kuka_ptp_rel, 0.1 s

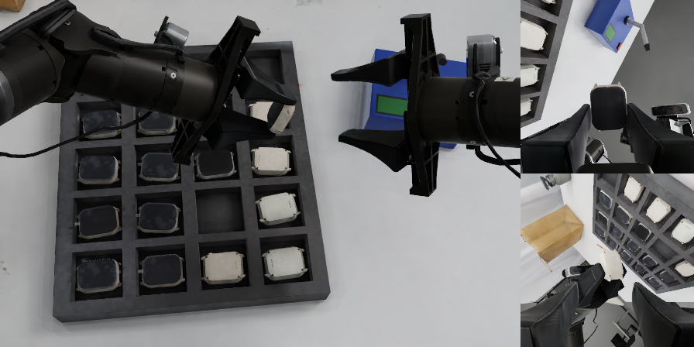R joints -13 77 -48 66 55 26, 289 -114 232, 35 77 -53, -69 -16 -70, 54. L joints -19 104 -67 -75 52 -7, 305 -39 191, 5 -87 -50, 45 -43 79, 38. Camera -10 0 724, 41 -5 -91, -1 -100 5

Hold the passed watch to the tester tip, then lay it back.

R: PTP_REL {A1 0.81, A2 3.32, A3 -1.88, A4 2.63, A5 -0.06, A6 0.60}
R: GRIP(53.0)
L: PTP_REL {A1 0.81, A2 0.13, A3 -0.10, A4 -3.55, A5 0.13, A6 -3.92}
L: GRIP(26.7)
